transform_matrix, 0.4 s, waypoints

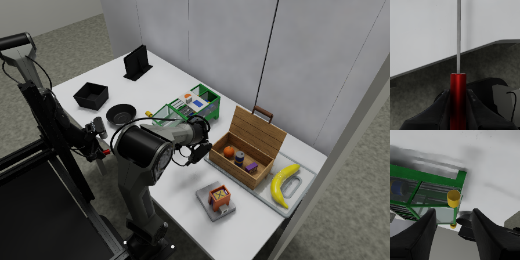R 282 -110 127, 24 59 -77, -96 4 -28, 42. L 57 62 76, 38 -14 -91, -31 -95 1, 18. Camera -122 -603 836, 48 49 -73, 72 -70 0
right matrix: 0.138 -0.960 0.244 0.282 -0.803 0.036 0.595 -0.110 -0.580 -0.278 -0.766 0.127; gripper: 0.042
left matrix: 0.869 -0.314 0.383 0.057 -0.282 -0.949 -0.138 0.062 0.407 0.012 -0.913 0.076; gripper: 0.018

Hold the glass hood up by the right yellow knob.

right matrix: 0.138 -0.960 0.244 0.283 -0.803 0.036 0.595 -0.109 -0.580 -0.278 -0.766 0.128
left matrix: 0.858 -0.329 0.395 0.058 -0.301 -0.944 -0.134 0.060 0.417 -0.004 -0.909 0.075; gripper: 0.000
